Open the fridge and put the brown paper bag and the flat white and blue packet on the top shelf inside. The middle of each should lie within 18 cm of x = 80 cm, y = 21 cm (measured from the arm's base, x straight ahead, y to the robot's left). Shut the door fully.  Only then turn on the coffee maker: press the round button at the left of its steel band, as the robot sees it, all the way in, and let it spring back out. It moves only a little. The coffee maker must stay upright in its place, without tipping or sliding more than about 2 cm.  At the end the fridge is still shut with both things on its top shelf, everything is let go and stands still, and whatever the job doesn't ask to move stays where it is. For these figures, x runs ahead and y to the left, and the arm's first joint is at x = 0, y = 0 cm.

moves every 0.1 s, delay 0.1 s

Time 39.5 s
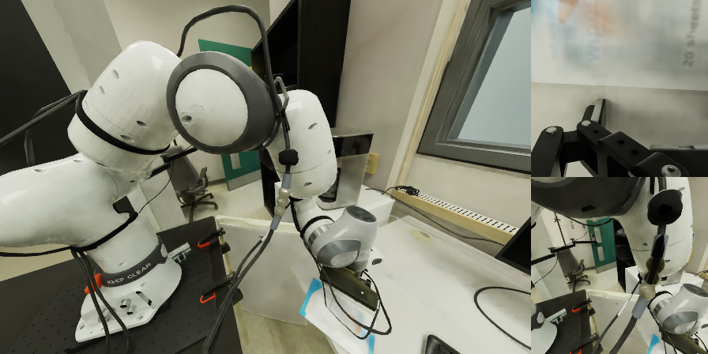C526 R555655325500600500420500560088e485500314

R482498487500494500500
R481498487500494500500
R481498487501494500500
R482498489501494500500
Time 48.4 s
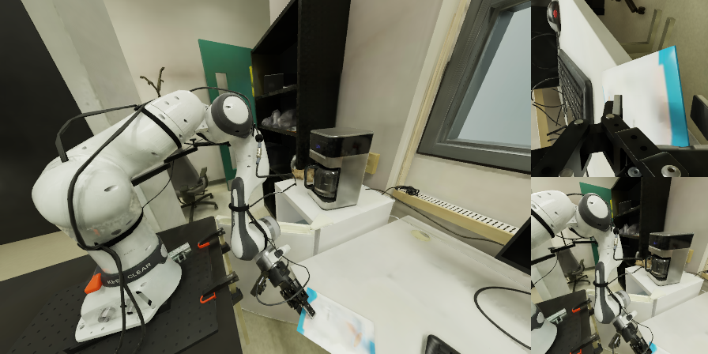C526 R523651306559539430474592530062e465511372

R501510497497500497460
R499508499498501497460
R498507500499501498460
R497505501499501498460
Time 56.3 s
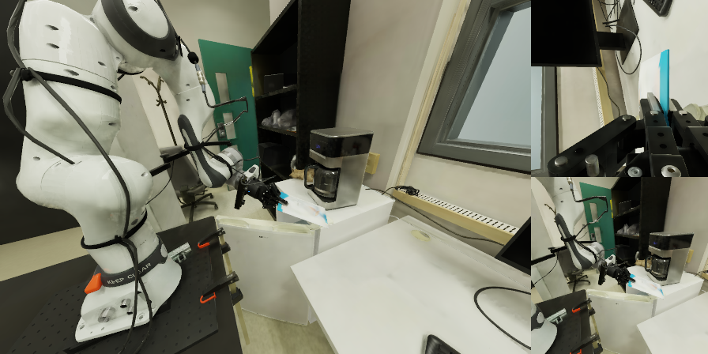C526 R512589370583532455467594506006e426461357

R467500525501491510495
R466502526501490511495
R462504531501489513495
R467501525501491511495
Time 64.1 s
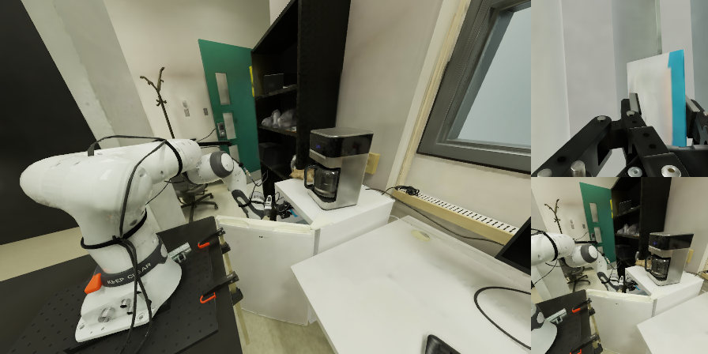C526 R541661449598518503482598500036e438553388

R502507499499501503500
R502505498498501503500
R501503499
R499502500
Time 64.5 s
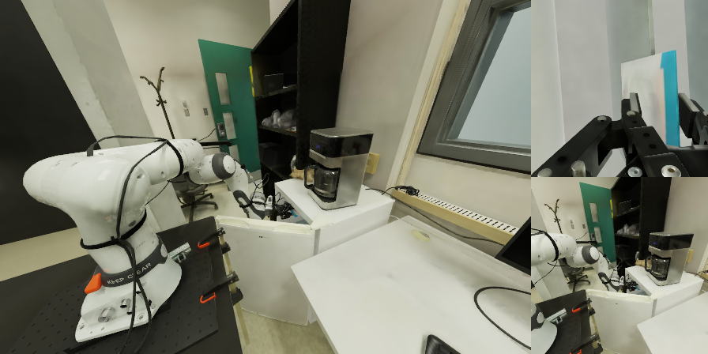C526 R542662448598520502480598500035e440554388

R498501501
hold
hold
hold
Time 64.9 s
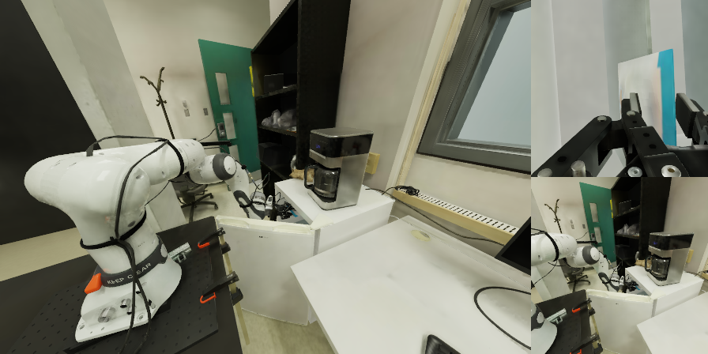C526 R541663449598521502479598499035e440553388

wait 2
R486498499
R471497498
R457494498501500501500
R448488497501500502500
R454485495
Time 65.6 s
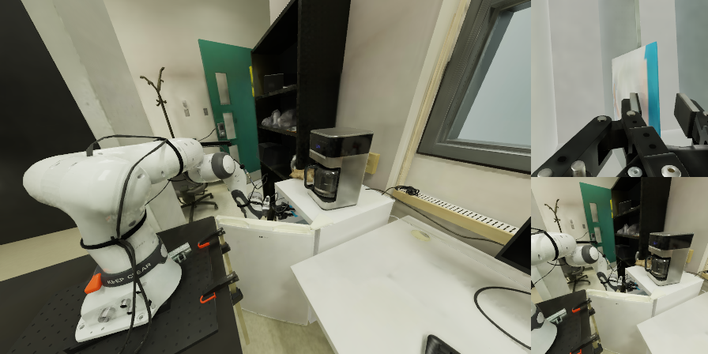C526 R535664450597523502477597498035e438551389

R450473492505502503500
R445463489507503504500
R447449489514504506500
R449437490519504508500
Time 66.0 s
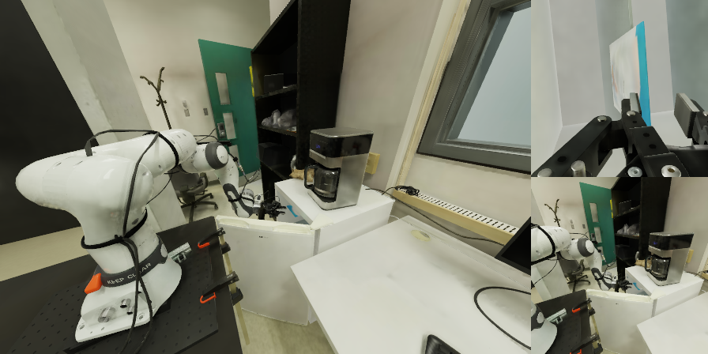C526 R521660452597526505474597502035e431541393

R455428490523504509500
R460425489525504511500
R468428488526503512500
R474433487526502512500
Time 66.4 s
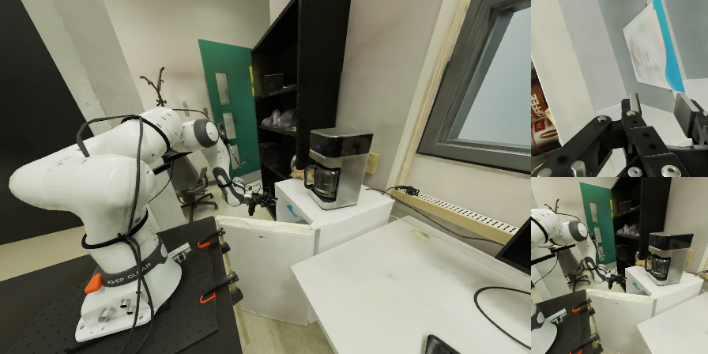C526 R507639457594531510467591527035e425517394

R487440487527502512500
R497446487527502513500
R507451488527502513500
R515453489527502513500
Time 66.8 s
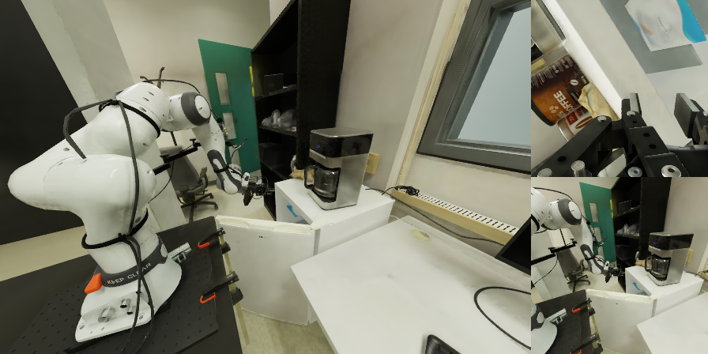C526 R504623459591537521458576549035e425498389

R520458495527503513500
R522463501527504513500
R523473512525505512500
R524482520523506511500
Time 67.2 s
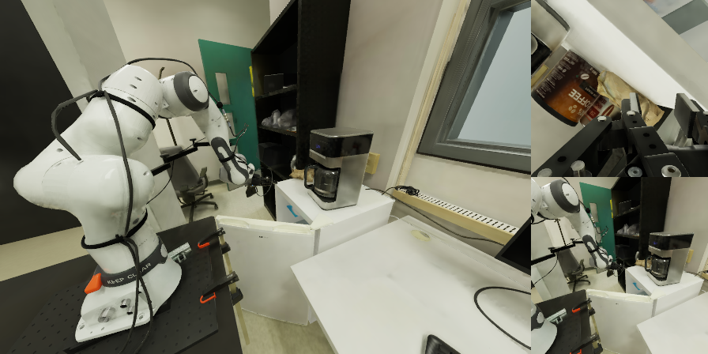C526 R511611462587539529452556567035e429489384

R522490524519506509500
R523496531518507509500e519515502
R525501536518507509500e522523506
R527506539518507509500
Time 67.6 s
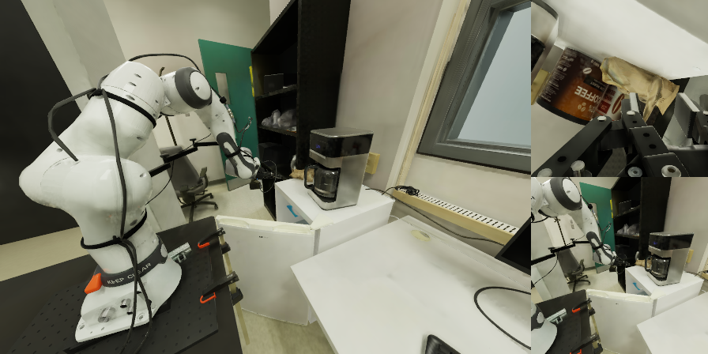C526 R517605470586540532452540578035e433489382

R530509541519508509500
R530511541519508510500
R527512540518508510500
R520513531513506508500
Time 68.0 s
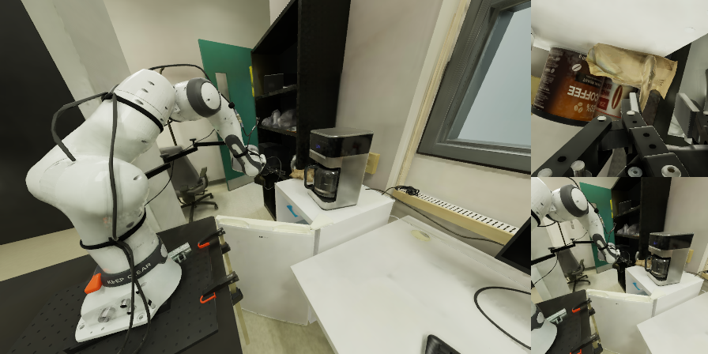C526 R525603481585539534455523586035e439495384

R517513528512506507500
R515513524511505507500
R513512523510505507500
R512512520509504506500
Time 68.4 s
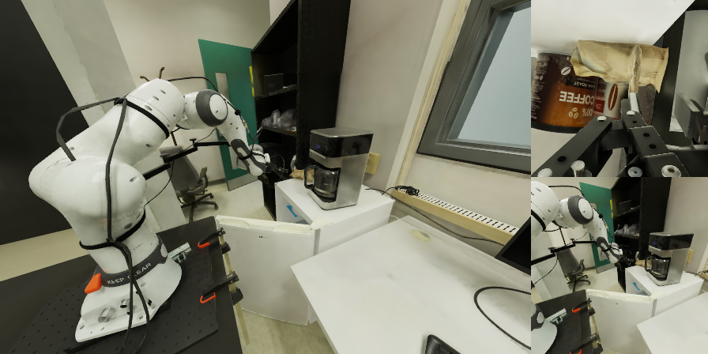C526 R529603488585539535457514589035e442501385

R510511517508504505500
R508512514507503505500
R506512512506503505500
R505512511506503505500
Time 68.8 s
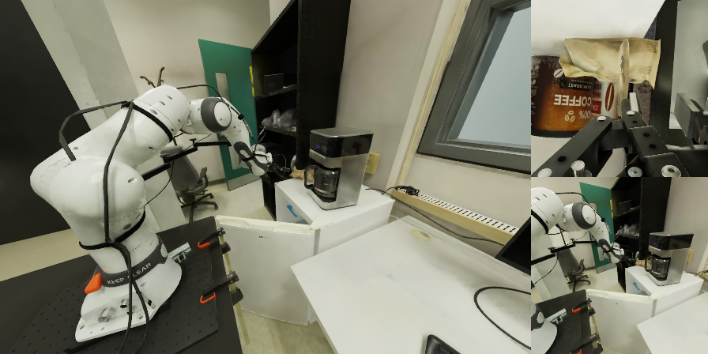C526 R533603492585539535459507591035e444506386

R505511511506503505500
R504511511505502505500
R503512508504502505500
R501512505503501504500
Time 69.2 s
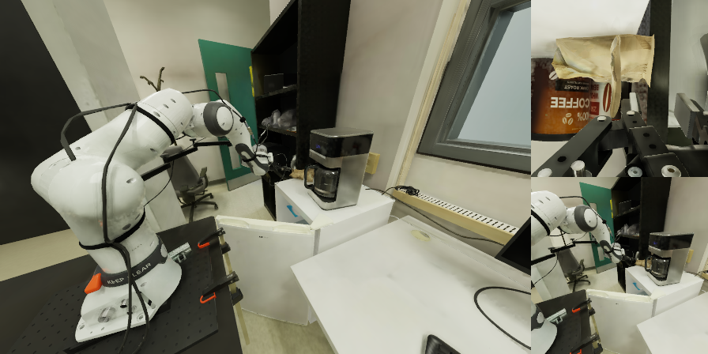C526 R534602495585539535460503592035e445509386

R500512503502501504500
R499512502502501503500
R498512502502501503500
R498512502502501503500
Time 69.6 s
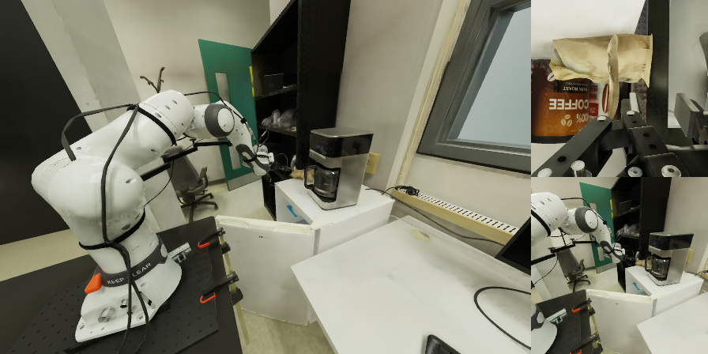C526 R535603495585539535461502592035e446510386

R498510501501501503500
R499507501
R500502501
hold
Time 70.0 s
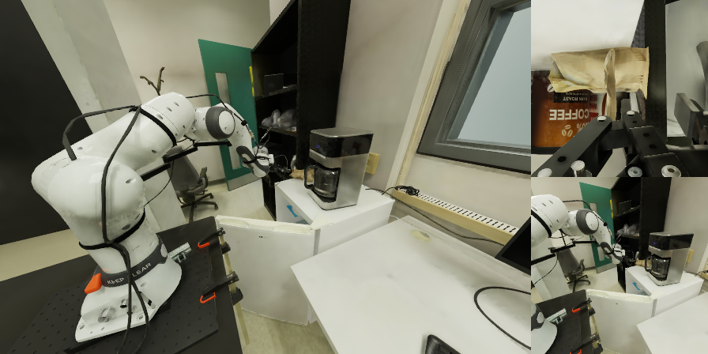C526 R534606495584541535461500592035e446511386

R501498500
hold
hold
hold
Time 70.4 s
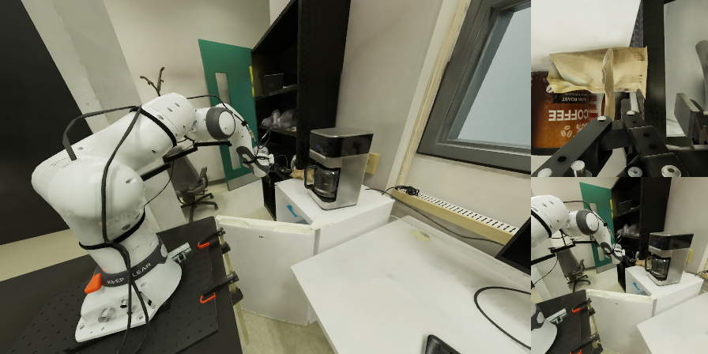C526 R534606496584541535461500592035e446512386

hold
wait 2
R506503503
R514506506500499500500
R521510509500498499500
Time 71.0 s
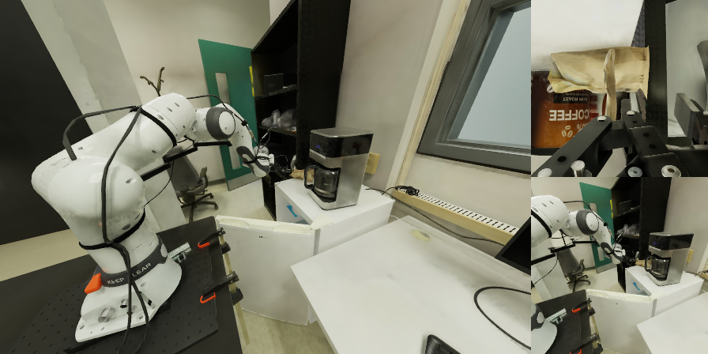C526 R535606496584541535461500592035e446513386

R526513511
R528515511500498500500
R526514512
R523512511
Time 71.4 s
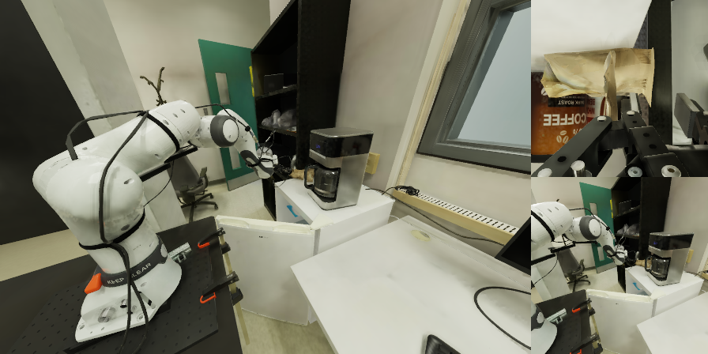C526 R541608497584541536460501592035e449519386

R516508510
R513507509501499500500
R512506508
R512506507
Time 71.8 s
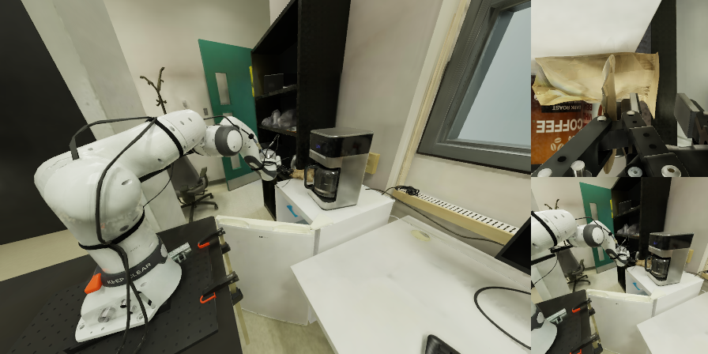C526 R545610500584540537459501591035e451527386

R513506505501499501500
R514506504
R514506503
R511505502501500501465
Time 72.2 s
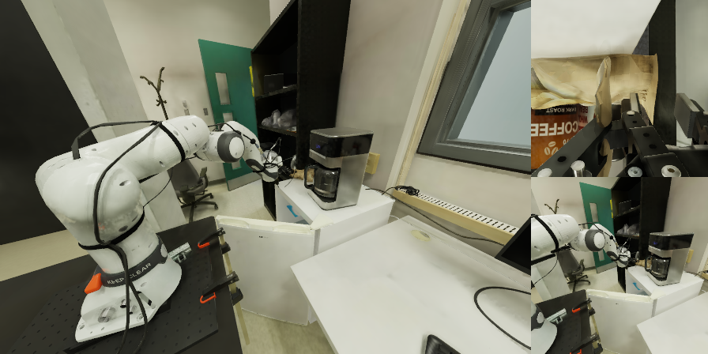C526 R548612501583540538458501591035e452532385

R508504502501500501465
R506503501501500501468
R505502500500501501478
R505501499500501501487
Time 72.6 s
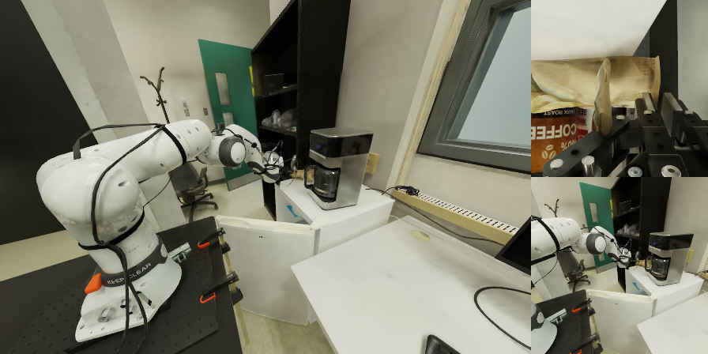C526 R548612502583540539457501590009e453535384

R504501500
R503501500
R502502500
R501502499
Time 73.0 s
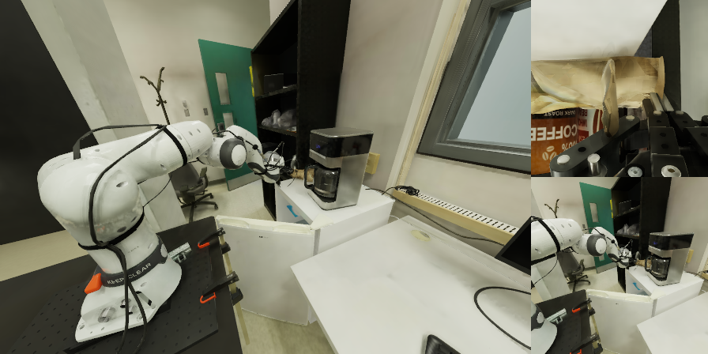C526 R549612502583541539457500590001e454536384

R500502499
R499502499
R499502499
R499502499
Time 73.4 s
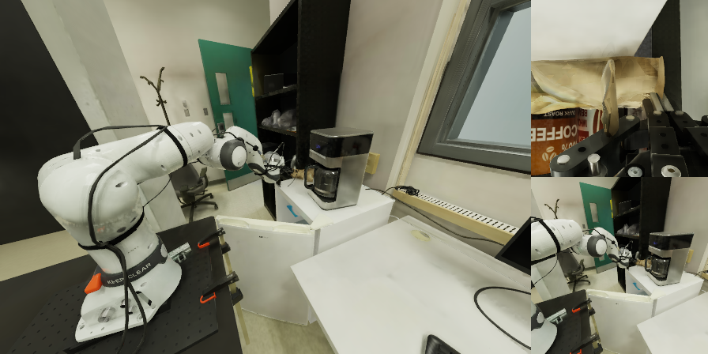C526 R550612502583541539458500591001e454537384

R499501499
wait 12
R496494496
R493488493
R484484487
R477479481501501499500
R471476475
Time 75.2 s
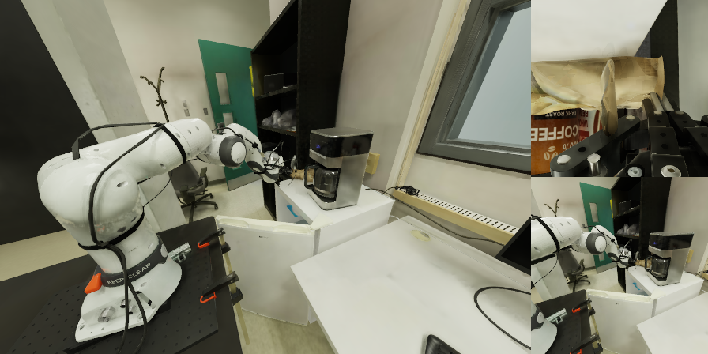C526 R546612501583541539458500591001e452530385

R470474472501502498500
R474473471501502497500
R484475476501502498500
R488476478501502498500
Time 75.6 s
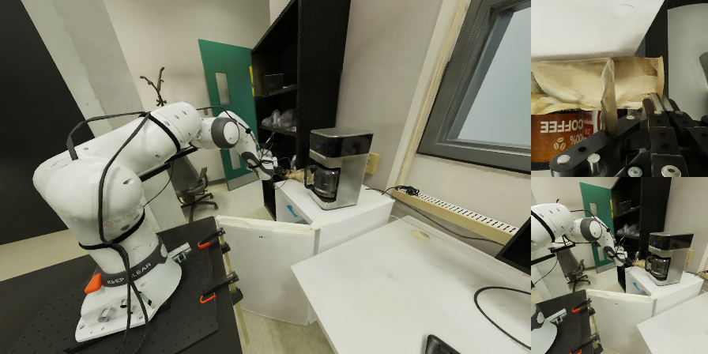C526 R537610496583540538459501591001e448518386

R492478480
R493479483502501497500
R493479486502501497500
R494479489502500497500
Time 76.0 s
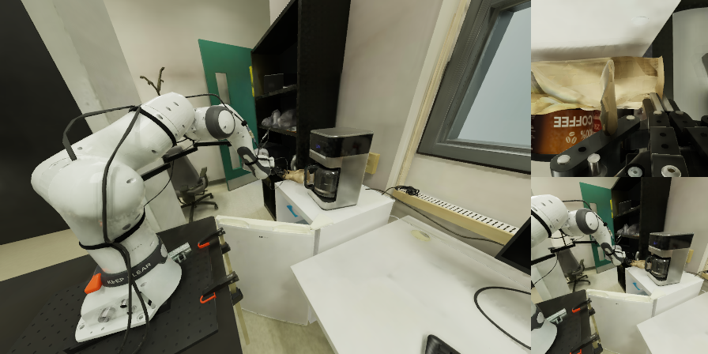C526 R534609492584541536460501592001e446511386

R495479491502500497500
R496478492502500497500
R497479492502500497500
R498479494503500497500
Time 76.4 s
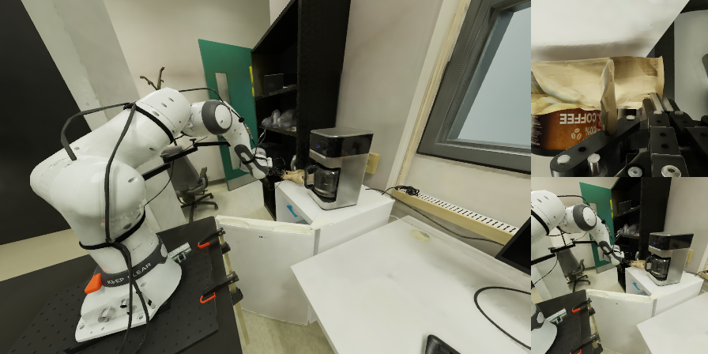C526 R531609489584540535461502592001e444507386

R501480496503500498500
R503481498503500498500
R505481499502500498500
R505482500502499498500
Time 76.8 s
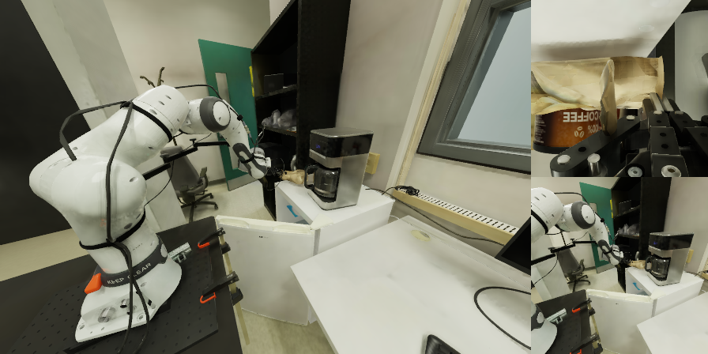C526 R530608488585540535461501592001e443505386

R505482500502499498500
R504484500
R502489500
R500496501
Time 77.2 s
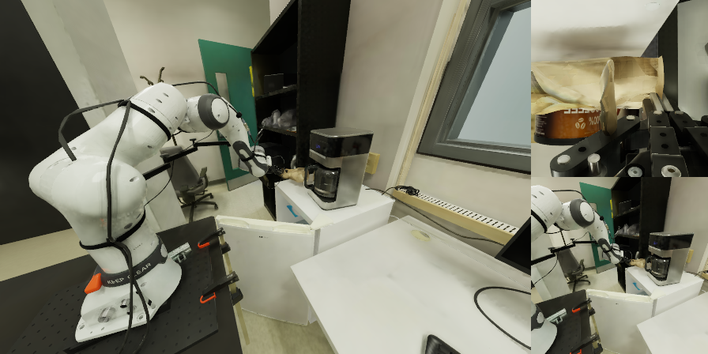C526 R531604488585538536461501592001e443503385

R498501501
R498504501
R499504501
R500502501
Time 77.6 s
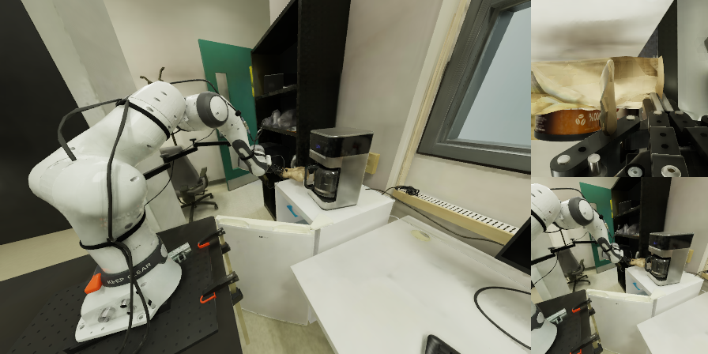C526 R531603488585538536461501592001e442502385

R501501502
R501501502
R501501502
R501501502
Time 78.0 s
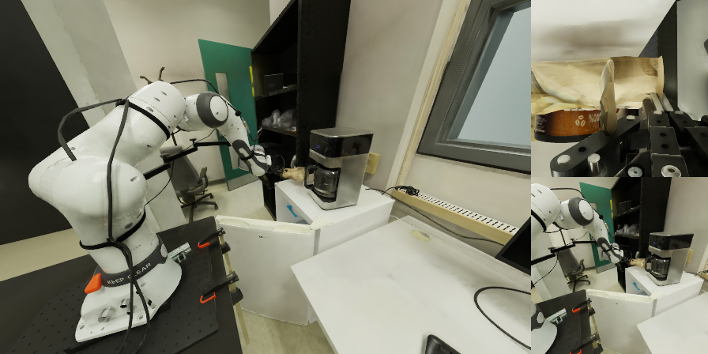C526 R531604488585538536460501592001e442502385

R501500502
R502500502
R490500492499499500500
R479500483497498500500
R468500473496497500500
R470497473496498500500
R467494468496498499500
